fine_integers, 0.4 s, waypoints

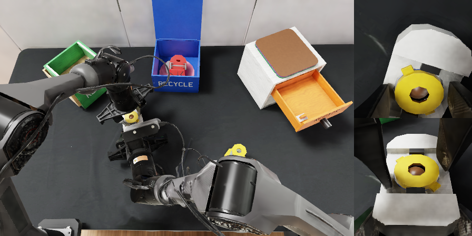R 301 140 24, 84 27 -47, 31 -95 1, 60. L 344 153 46, 1 1 -100, 60 -80 0, 48. Camera -1 -5 718, 44 3 -90, 0 -100 -3
30082,13992,2371,-25330,-4065,-15281,6026,34414,15278,4584,-29769,-9921,-243,4764

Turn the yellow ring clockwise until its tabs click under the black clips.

30087,14022,2376,-25326,-4058,-15283,1978,34381,15293,4553,-29769,-9925,-246,3754
